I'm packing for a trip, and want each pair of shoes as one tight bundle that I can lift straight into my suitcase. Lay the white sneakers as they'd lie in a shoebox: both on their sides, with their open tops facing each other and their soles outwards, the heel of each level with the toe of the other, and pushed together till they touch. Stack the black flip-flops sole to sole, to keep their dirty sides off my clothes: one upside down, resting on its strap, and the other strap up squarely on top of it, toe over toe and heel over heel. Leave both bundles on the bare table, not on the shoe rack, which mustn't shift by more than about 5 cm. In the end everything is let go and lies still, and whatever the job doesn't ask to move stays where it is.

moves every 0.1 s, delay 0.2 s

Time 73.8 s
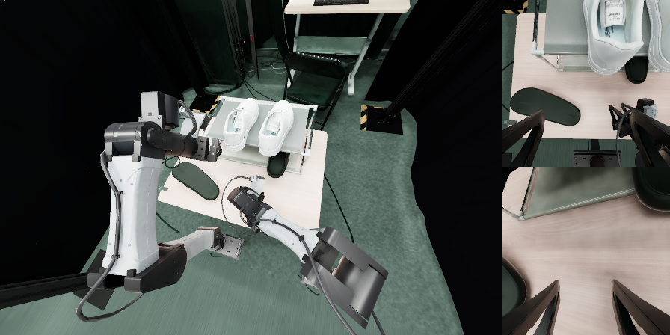C562 R480667306487569572593533485068 L448602322512587548597500475098

R539486518514505483513
R537485520513505484513
R539487519512506485507
R535489518511506486514
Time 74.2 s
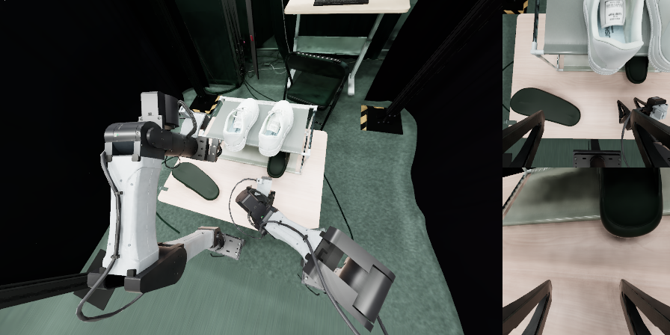C562 R490667309500562578597518485083 L448602322512587548597500475098

R529490517510505488514
R524491516508504490508
R522494514506504491500
R520498512505504492500
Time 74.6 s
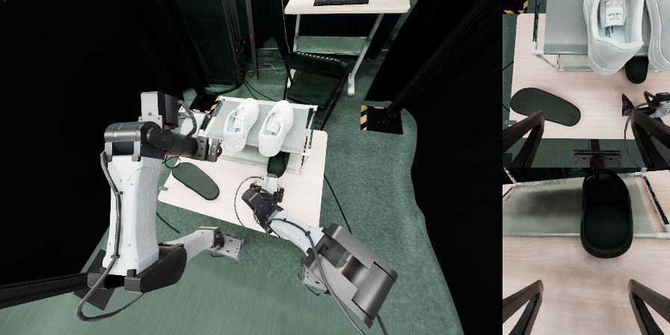C562 R496666313508556582598511484097 L448602322512587548597500475098

R518500510504504493500
R518503508503504493500
R517502508503504493500
R517502508503504493500
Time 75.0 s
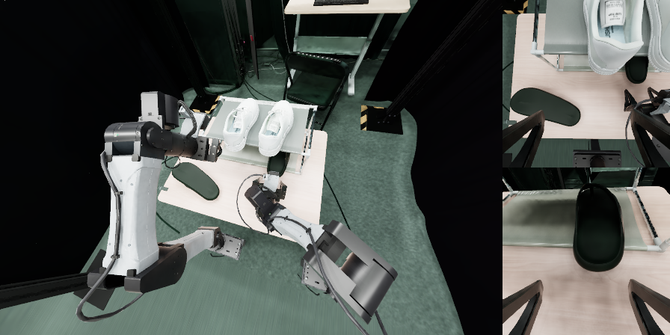C562 R499665316511552584598507482097 L448602322512587548597500475098

R515502506502503494500
R513501504501503495500
R511501503501503496500
R510501503501503497500
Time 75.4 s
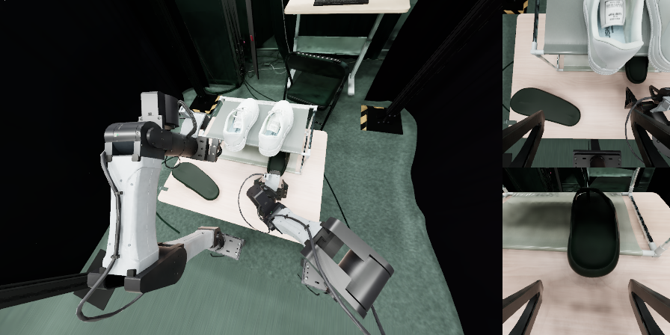C562 R501665317514550585598504482097 L448602322512587548597500475098

R510501503500503497500
R510502502500503497500
R509502502500502497500
R506502500
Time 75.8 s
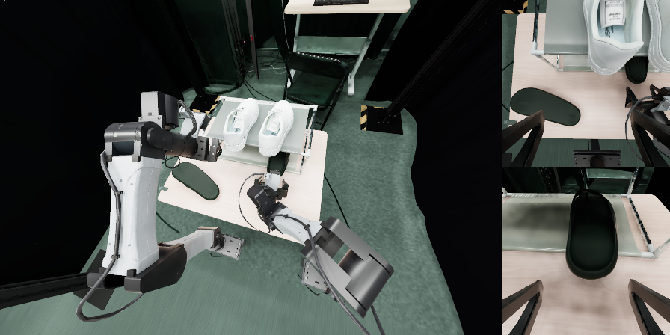C562 R503665318516550585598503480097 L448602322512587548597500475098

R503501500
hold
hold
hold
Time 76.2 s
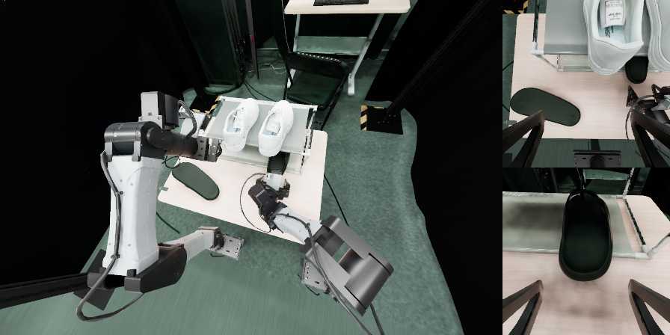C562 R504666318517549585598501480097 L448602322512587548597500475098

R501502505
R502504509
R504508518501501501500
R502508523
R497503522502499502500
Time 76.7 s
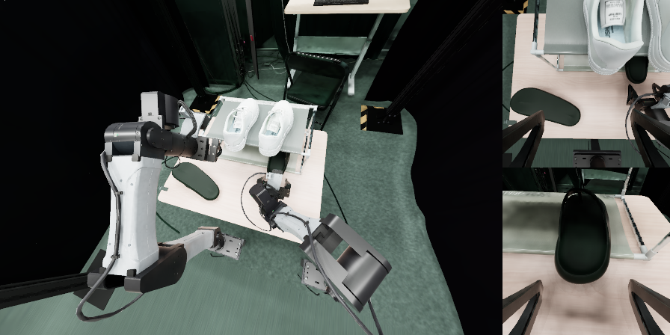C562 R506668319520550585598499478097 L448602322512587548597500475098

R493499522503497503500
R491496520503496504500
R492498520502497504500
R492498518502497503500
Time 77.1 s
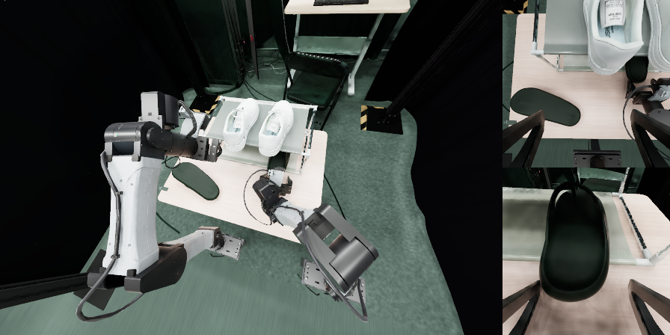C562 R508671325521549585597498477097 L448602322512587548597500475098

R492498516501497503500
R492498511501497503500
R493497511501497503500
R493498511501497503500
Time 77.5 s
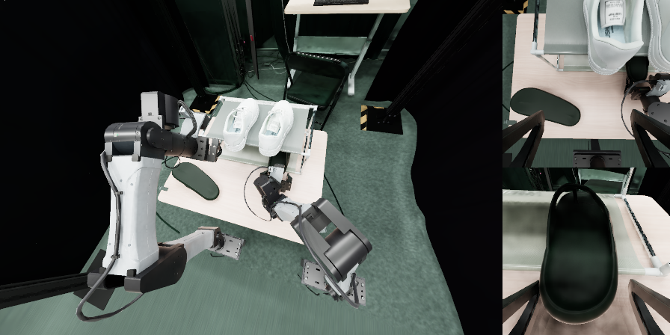C562 R509672329521548585597499477097 L448602322512587548597500475098

R493498513501498503500
R493498512501498503500
R493497509501498503500
R492496506501497503500
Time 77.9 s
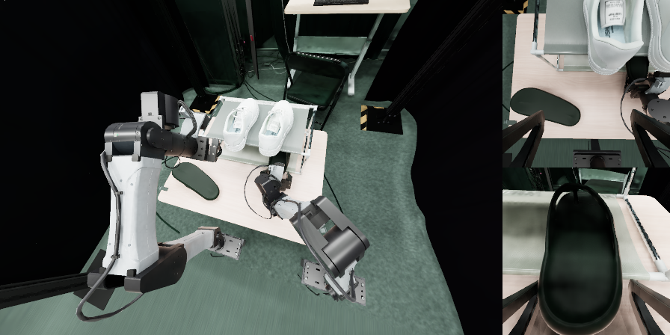C562 R509673331521548585597499477097 L448602322512587548597500475098

R492496505501497503500
R492496505501497503500
R492496505501497503500
R493497505501498503500
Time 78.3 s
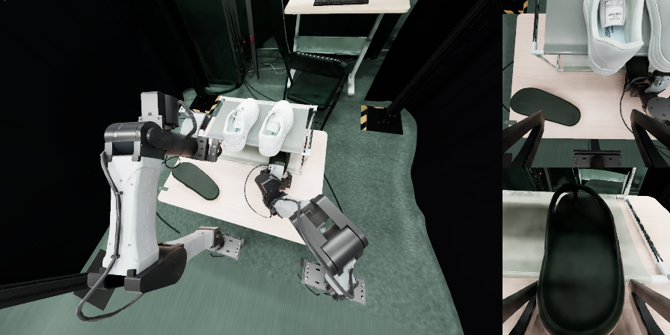C562 R508673331520548585597499477097 L448602322512587548597500475098

R495497504
R497499502
hold
hold
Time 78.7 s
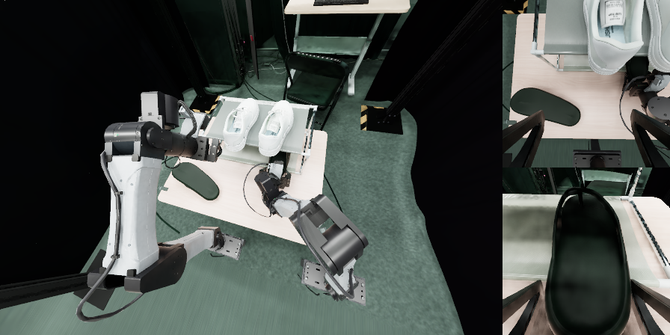C562 R507672332518548586598501479097 L448602322512587548597500475098

R499500500500500500460
R500500500500500500460
R500500500500500500460
R500500499500500500460
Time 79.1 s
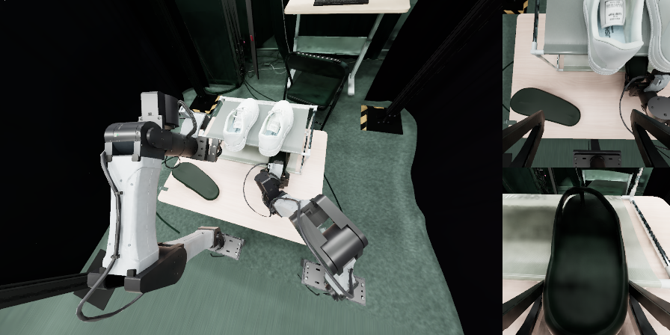C562 R507672332518548586598502479085 L448602322512587548597500475098

R500500499500500500460
R499496496501500499490
R499492492502500499490
R498484486505500499490
R499476479508501498490
R499476481507501498490
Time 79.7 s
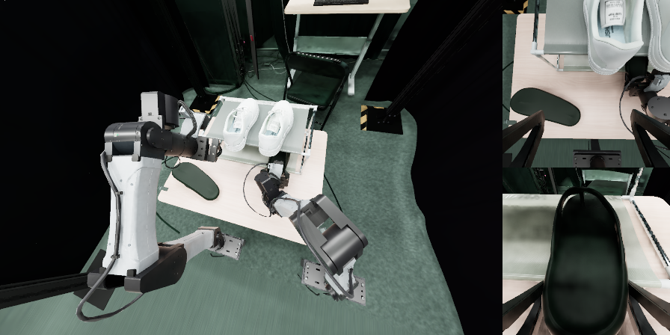C562 R507672332517548586598502479085 L448602322512587548597500475098

R499476489507502499490
R502477498507503500490
R504478500507504500490
R504478500507503500490
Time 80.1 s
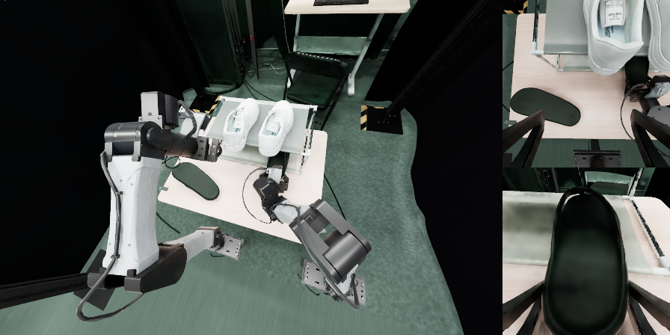C562 R506671327517547587598500481085 L448602322512587548597500475098

R503478500507503501490
R502480500506502501490
R500485501505502501490
R499493500
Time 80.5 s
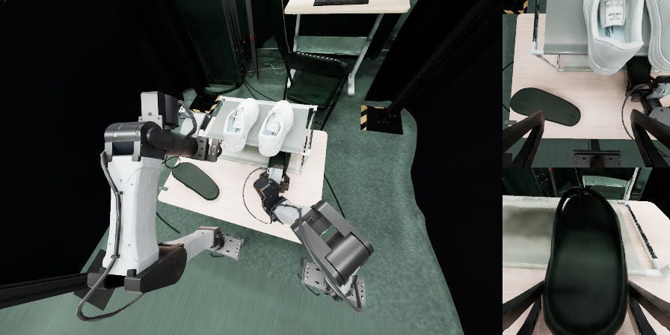C562 R507668327519543588598501479085 L448602322512587548597500475098

hold
R500503499
R500503499
R500503500
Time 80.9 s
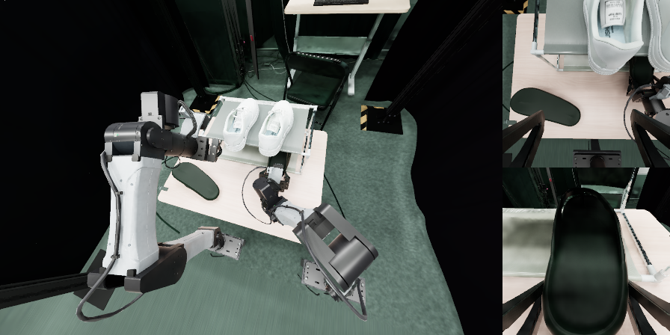C562 R506665327520541589597502478085 L448602322512587548597500475098

R500503500
R500503500
R500503500
R500503500
R500503500
R500503500
R498500495498497500490
R496497491498495500490
R490491479497489501490
R483482469497483503490
R476477463498478504490
R472477463498476504490
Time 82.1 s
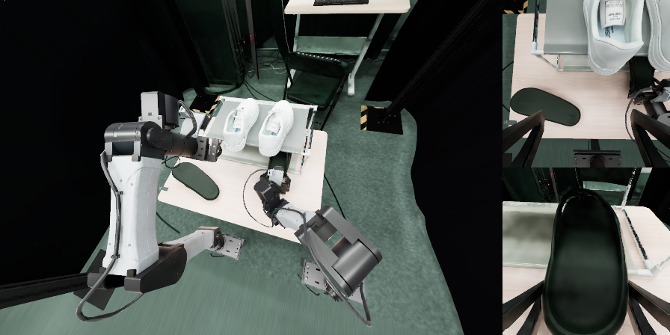C562 R505664320511543589599501487085 L448602322512587548597500475098

R476486472498480503490
R474489473497479502490
R471490471496478502490
R476492476496482501490
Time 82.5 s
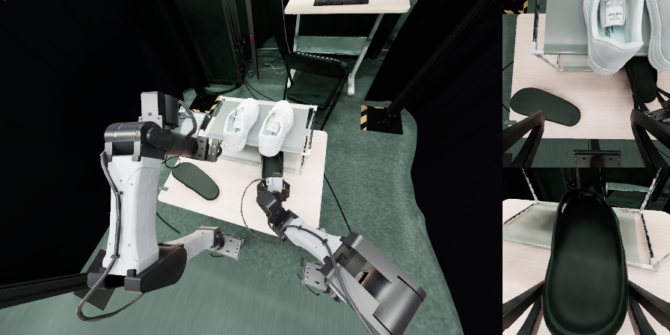C562 R499658311492544589600504506085 L448602322512587548597500475098

R470490476497481502490
R466492477497480501490
R459493474497477501490
R454492474498476501490
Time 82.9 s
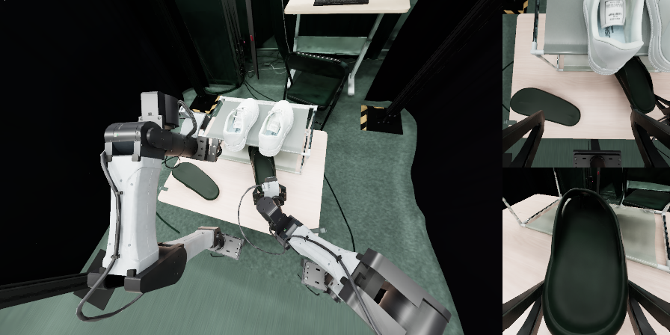C562 R491655304476546586597506524085 L448602322512587548597500475098

R465493482499482502490
R462491486500482503490
R457488489500481504490
R460487492500483504490
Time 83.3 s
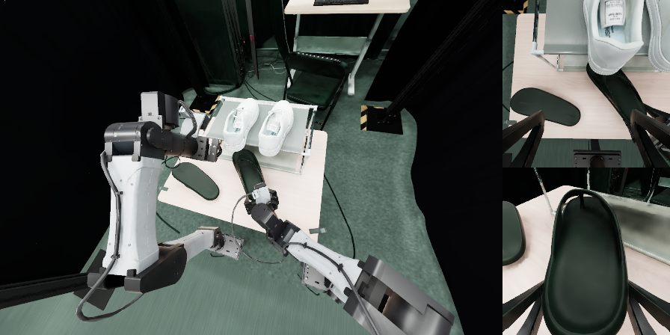C562 R482655298462548579591506540085 L448602322512587548597500475098

R454487494501481504490
R451491495500480504490
R459494496500484504490
R454492497501483505490
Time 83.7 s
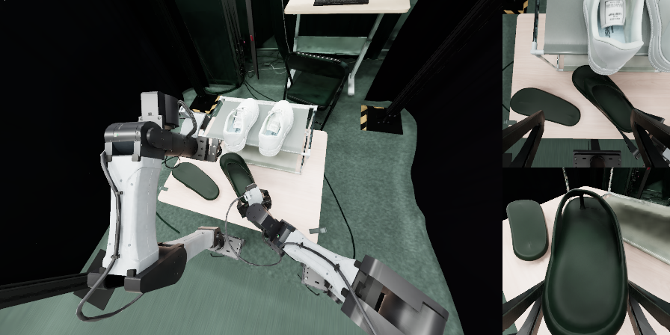C562 R471654296450548572584508553085 L448602322512587548597500475098

R450489499503483507490
R455487502503485507490
R452487505504486508490
R451486508504486508490
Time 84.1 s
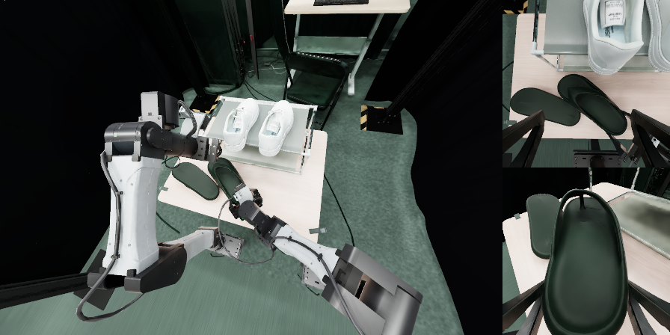C562 R462655296442548566578509562085 L448602322512587548597500475098

R450486510504486508490
R448487511504486508490
R448488512504486508490
R448489513504487508490
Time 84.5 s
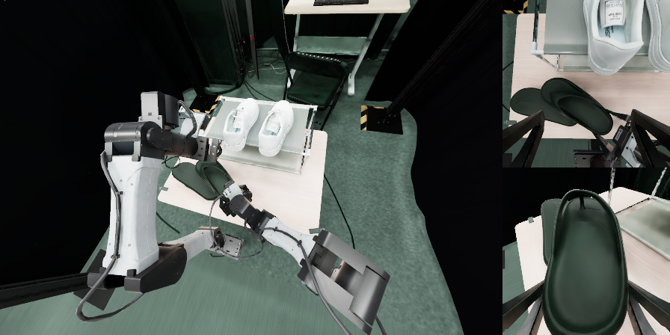C562 R449655301434544561571510570085 L448602322512587548597500475098

R459490509504489507490
R465490507503490507490
R468489506503490507490
R467489507503491507490
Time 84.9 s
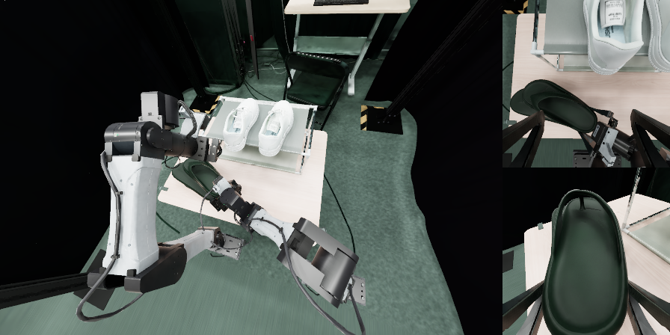C562 R439656304429541557566511575085 L448602322512587548597500475098

R471490507503491507490
R475491505502492506490
R478491504502493505490
R483490503502494505490
